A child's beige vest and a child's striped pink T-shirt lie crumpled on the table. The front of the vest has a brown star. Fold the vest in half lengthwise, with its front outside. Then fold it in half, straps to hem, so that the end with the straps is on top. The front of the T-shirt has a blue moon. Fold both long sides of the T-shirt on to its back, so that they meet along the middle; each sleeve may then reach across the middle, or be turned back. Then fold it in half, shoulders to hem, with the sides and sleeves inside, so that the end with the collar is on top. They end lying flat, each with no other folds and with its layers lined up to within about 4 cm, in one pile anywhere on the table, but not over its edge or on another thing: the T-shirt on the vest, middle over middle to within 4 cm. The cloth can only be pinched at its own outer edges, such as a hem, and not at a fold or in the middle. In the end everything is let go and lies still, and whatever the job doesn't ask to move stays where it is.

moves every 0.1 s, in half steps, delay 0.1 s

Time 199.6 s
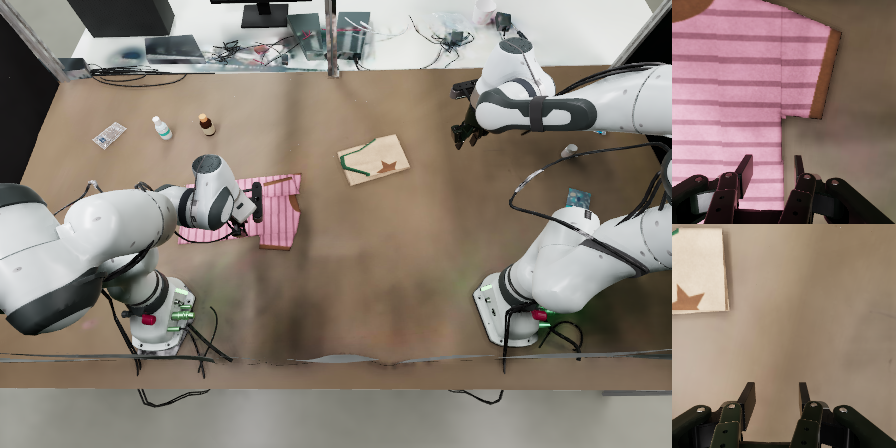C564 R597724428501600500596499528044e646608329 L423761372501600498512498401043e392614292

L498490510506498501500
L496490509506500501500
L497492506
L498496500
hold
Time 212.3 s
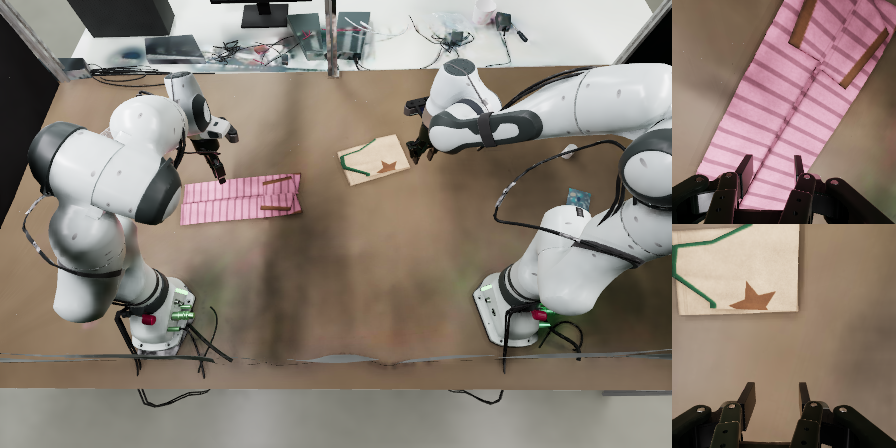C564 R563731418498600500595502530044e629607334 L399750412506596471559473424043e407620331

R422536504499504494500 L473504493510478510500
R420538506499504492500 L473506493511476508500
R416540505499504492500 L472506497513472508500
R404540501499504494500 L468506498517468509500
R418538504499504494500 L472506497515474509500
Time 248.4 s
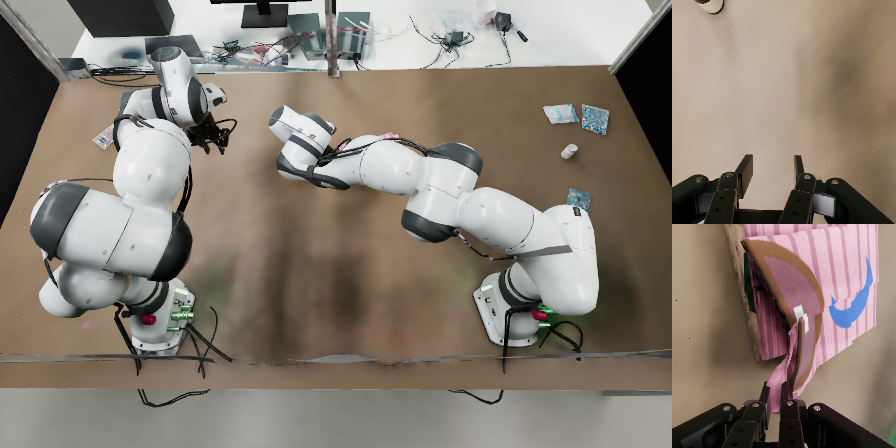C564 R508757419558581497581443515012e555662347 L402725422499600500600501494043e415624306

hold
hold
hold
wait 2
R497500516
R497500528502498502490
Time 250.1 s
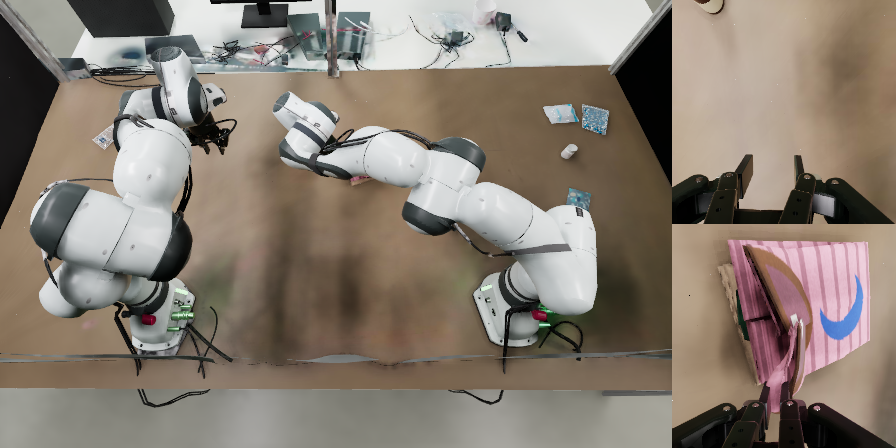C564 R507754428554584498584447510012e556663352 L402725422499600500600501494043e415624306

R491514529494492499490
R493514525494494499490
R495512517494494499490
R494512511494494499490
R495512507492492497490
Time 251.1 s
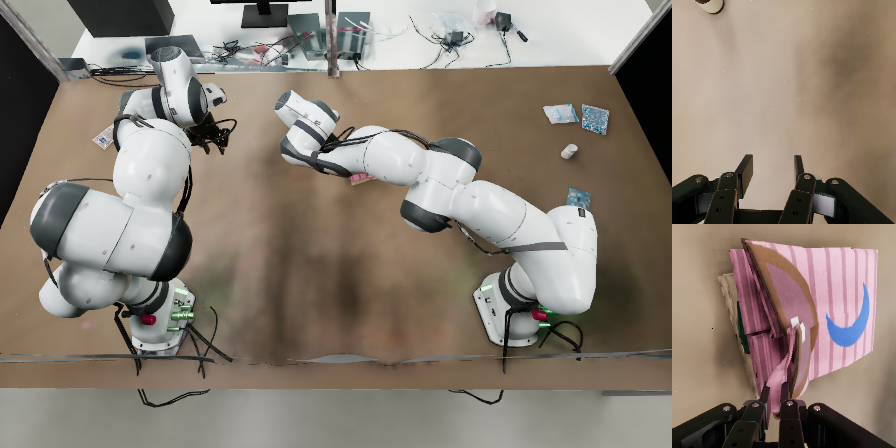C564 R508758431555584496583446513012e556668355 L402725422499600500600501494043e415624306

R481484505
R484484501
R492488499
R498494498
R503498496
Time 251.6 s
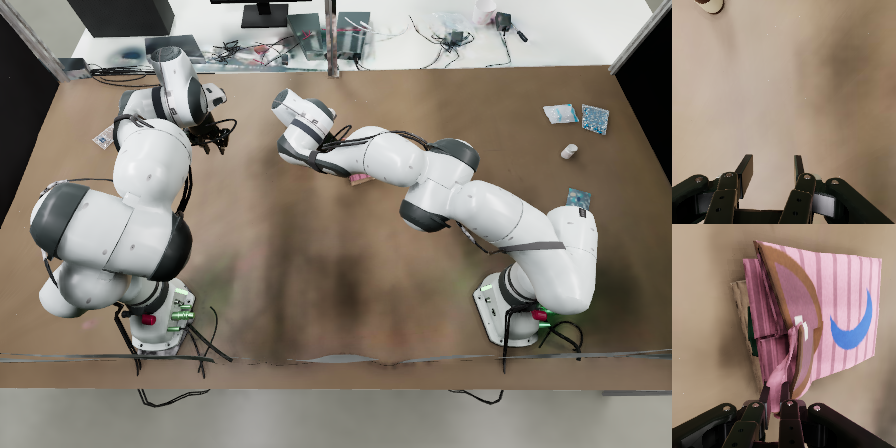C564 R506756432553584498584447514012e556670357 L402725422499600500600501494043e415624306

R505498497
R505498497
R505498497
R505498497
R505498497
R503498496
R502496498
R500496498
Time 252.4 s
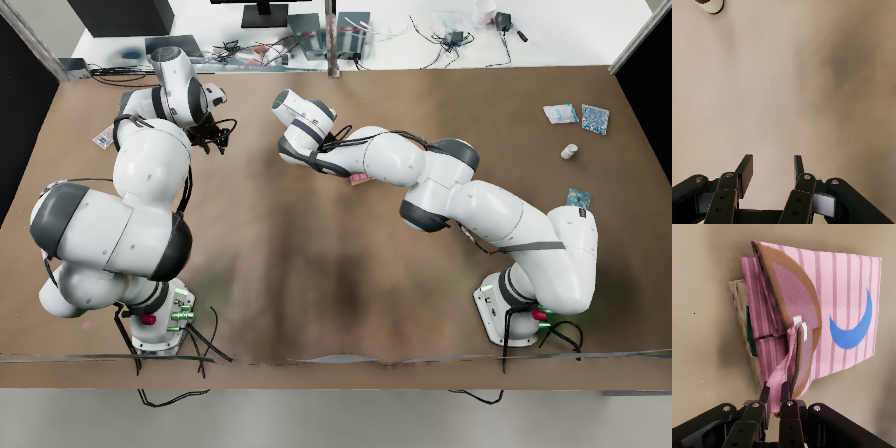C564 R506757432554584498584447514012e556670357 L402725422499600500600501494043e415624306

R498496498
hold
hold
hold
R500504502
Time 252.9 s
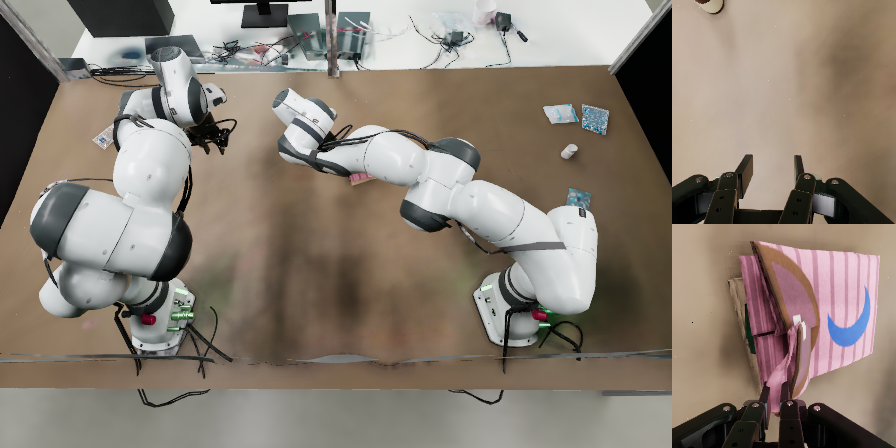C564 R506756431554584497584447514012e556669356 L402725422499600500600501494043e415624306

R499504504
R499502504
hold
hold
hold
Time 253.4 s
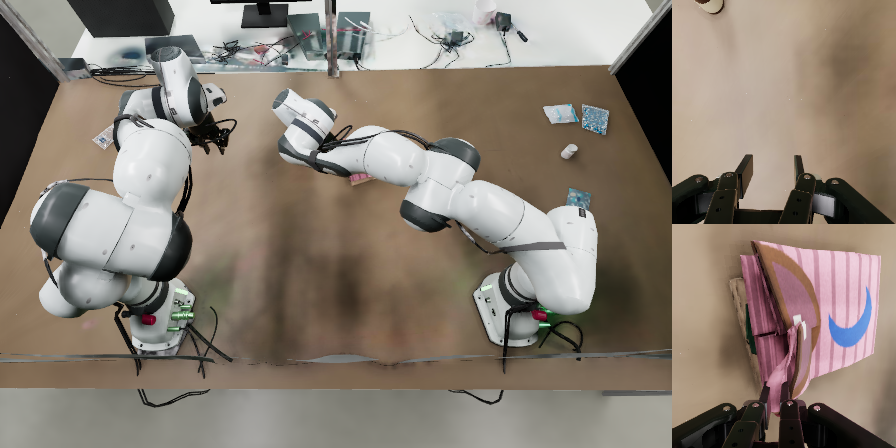C564 R506756432553584497584447514012e556669356 L402725422499600500600501494043e415624306

hold
R494508499501500504490
R490516498501500508490
R487524494500500510490
R486526489500502512490
R490518488499502508521
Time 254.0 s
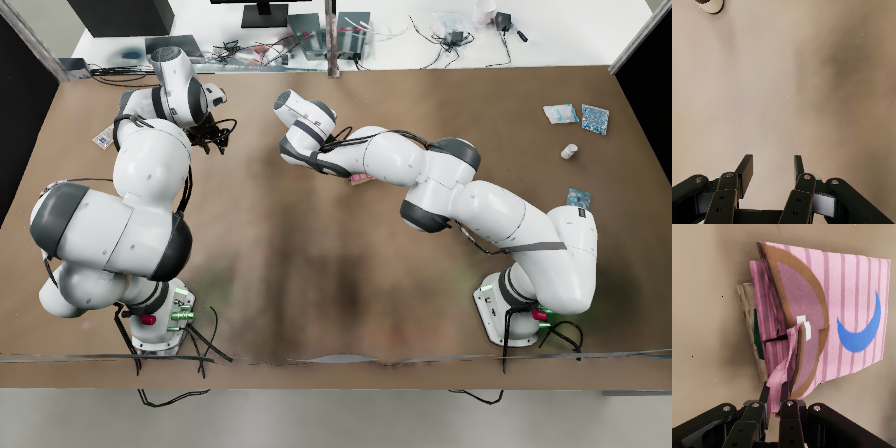C564 R504759432550586499586450514012e556668355 L402725422499600500600501494043e415624306

R494510489497502506521
R496506489497502504521
R497504491498502502509
R497504493
R497502493
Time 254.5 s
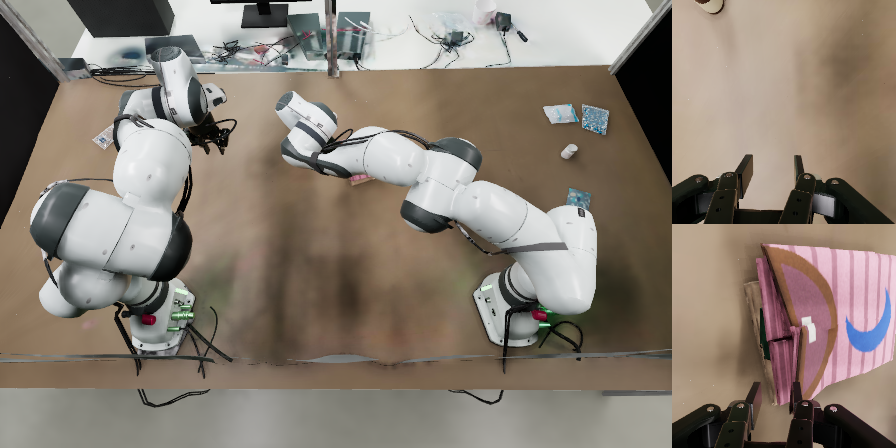C564 R504760432548588499587452514032e556667354 L402725422499600500600501494043e415624306

R497502493
R499500496
hold
hold
hold
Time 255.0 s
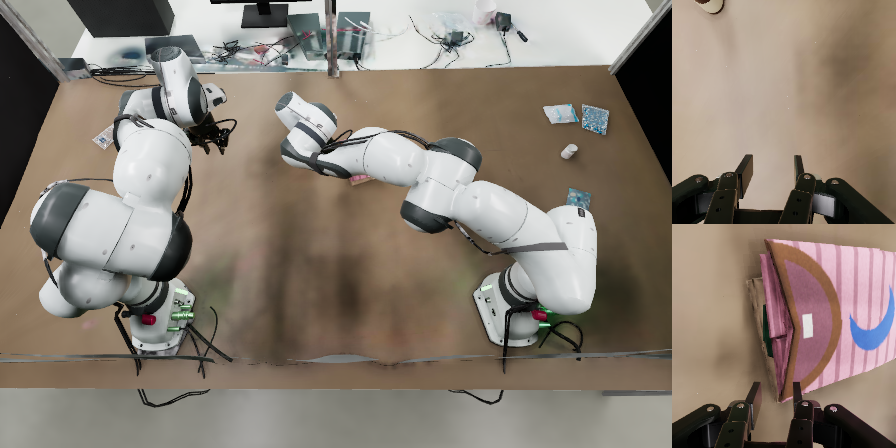C564 R503760431548588498587453514032e556666354 L402725422499600500600501494043e415624306

R494484499500502510500
R486468500501500518500
R482452499502500525500
R483440493501500529500
R490420488500498535500
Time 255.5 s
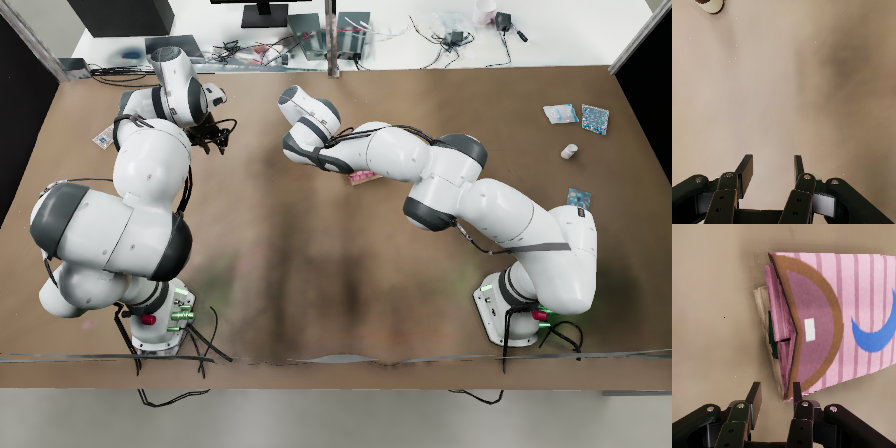C564 R500757432540592499591460512032e558660353 L402725422499600500600501494043e415624306

R496404487499496538500
R519390485497492540500
R539380485497490538500
R566380485498486532500
R582384484499484528500
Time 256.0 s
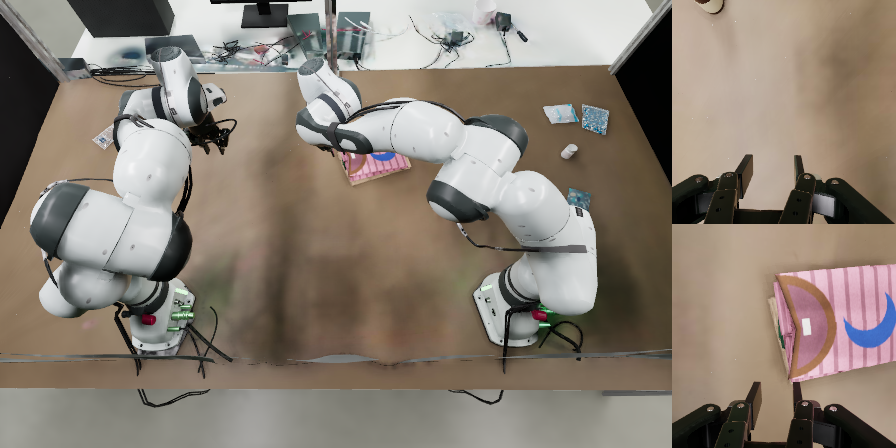C564 R501736432515599500598485512032e570637347 L402725422499600500600501494043e415624306

R588388485499484526500
R590388488500482524500
R567422492501484516500
R543454496503486509500
R522484502506488501500
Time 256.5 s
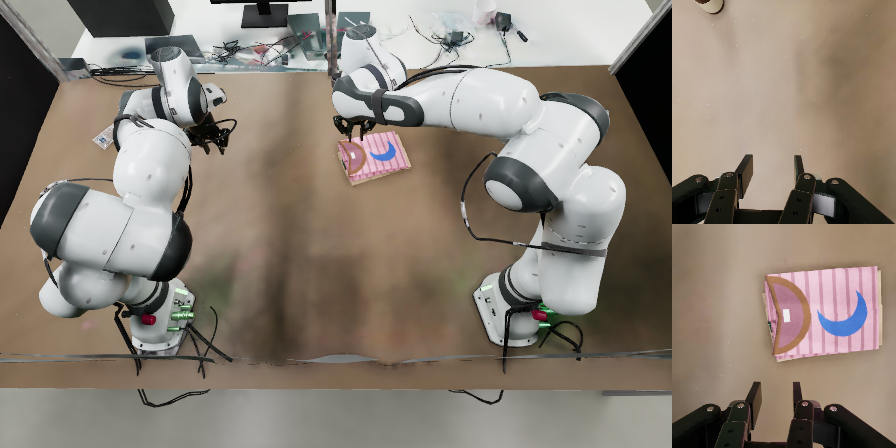C564 R513718430500600497599501516032e586620342 L402725422499600500600501494043e415624306

R510502512509490495500
R505506519509490494500
R504502523511490494500
R504498525509492495500
R502498521507496497500
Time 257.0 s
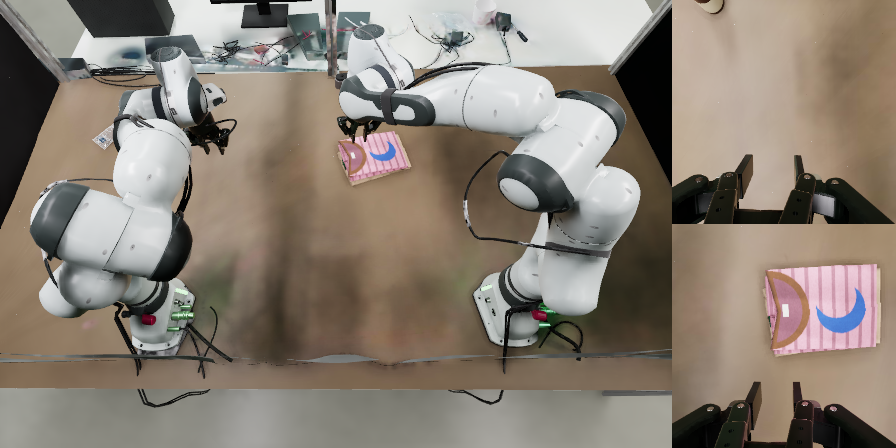C564 R514717428499600498598501519032e590617340 L402725422499600500600501494043e415624306

R501500514
R500502510
R497502508
R497502506
R495500503
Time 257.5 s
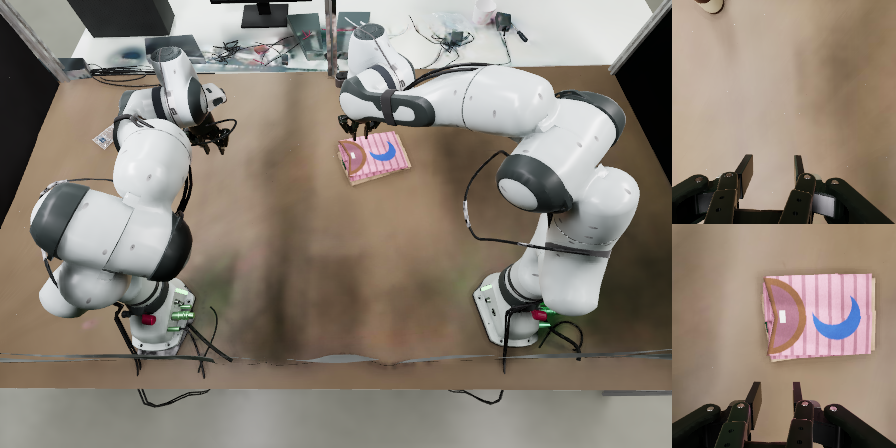C564 R515717430500600500598500520032e590618340 L402725422499600500600501494043e415624306

R495498503
R498498502
hold
hold
hold
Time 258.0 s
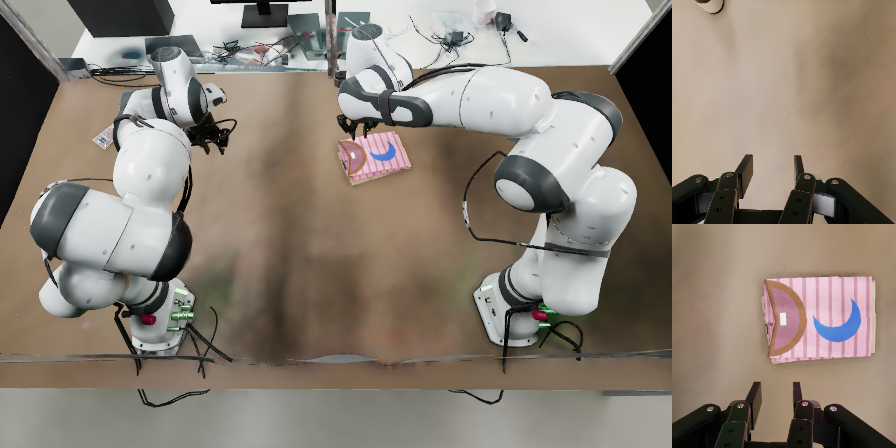C564 R514717431500600501598499521032e589618340 L402725422499600500600501494043e415624306

hold
hold
hold
hold
hold
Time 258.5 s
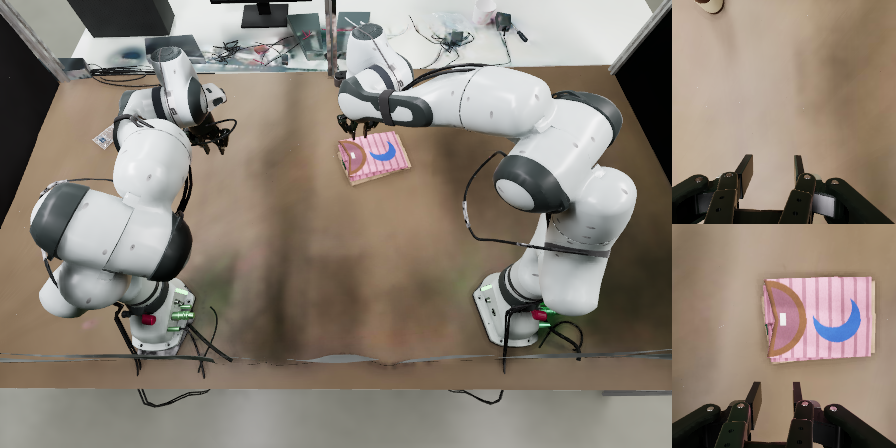C564 R514717431500600501598499520032e589618340 L402725422499600500600501494043e415624306

hold
hold
hold
hold
hold
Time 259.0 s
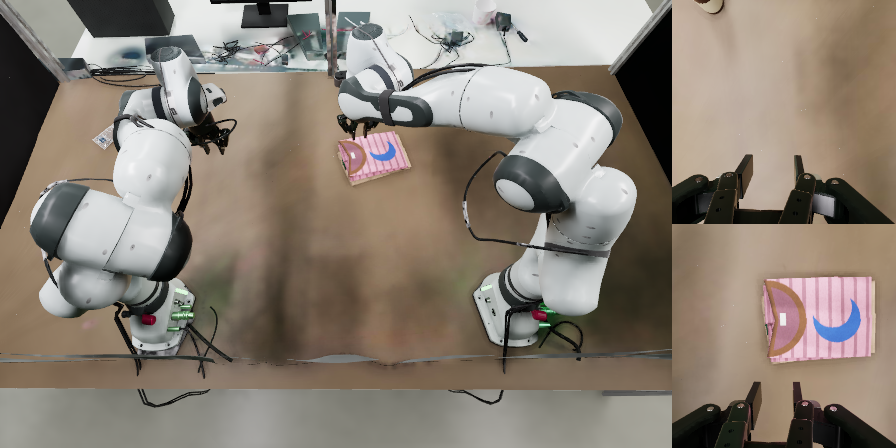C564 R514717431500600501598499520032e589618340 L402725422499600500600501494043e415624306

done
